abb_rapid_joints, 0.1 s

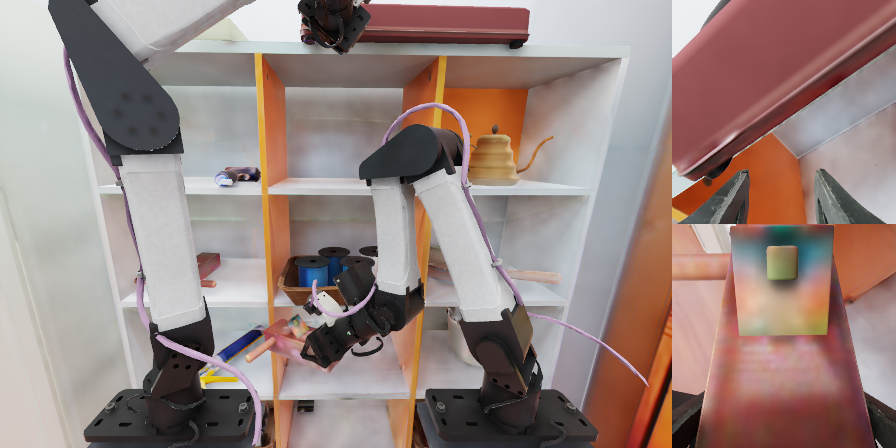R joints 47 117 19 56 -8 -4, 219 50 274, 40 64 -65, 83 -56 -4, 63. L joints -60 88 126 -45 -60 31, 290 15 890, 100 1 -6, -3 -80 -61, 33. Camera -299 13 676, 97 -1 -24, -1 -100 1
T_ROB_R: MoveAbsJ [47.0,116.9,19.4,56.3,-8.3,-4.2], vmax, fine, tool0;
T_ROB_R: g_MoveTo 62.8;
T_ROB_L: MoveAbsJ [-59.7,87.9,126.2,-45.0,-59.9,31.4], vmax, fine, tool0;
T_ROB_L: g_MoveTo 33.3;

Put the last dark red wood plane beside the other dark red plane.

T_ROB_R: MoveAbsJ [56.3,111.8,25.0,45.6,6.2,5.6], vmax, fine, tool0;
T_ROB_R: g_MoveTo 22.0;
T_ROB_L: g_MoveTo 33.5;
